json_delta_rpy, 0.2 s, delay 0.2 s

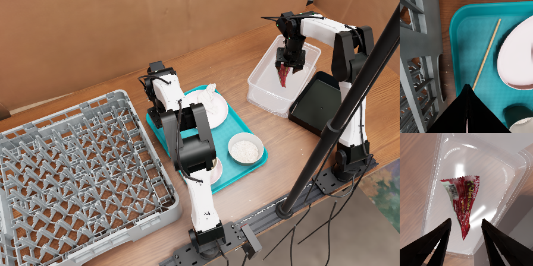R 435 -337 68, 7 -11 -99, -63 -78 4, 49. L 400 190 95, 10 1 -99, 2 -100 0, 0. Camera -155 363 941, 47 -25 -84, -47 -88 0

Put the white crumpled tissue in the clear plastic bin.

{"right": {"position": {"x": -0.2, "y": 7.2, "z": 28.5}, "rotation": {"roll": 0.0, "pitch": 0.2, "yaw": 0.4}, "grip": 0.53}}
